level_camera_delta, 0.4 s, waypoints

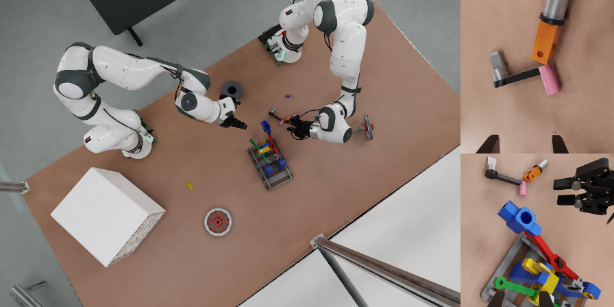R 45 1172 347, 58 82 -1, 74 -53 -42, 27. L 302 1359 406, -56 75 35, 38 61 -69, 41. Camera 1466, -1 98 18, 100 1 0

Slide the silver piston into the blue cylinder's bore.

R500500500500500500499 L533498546467537457501
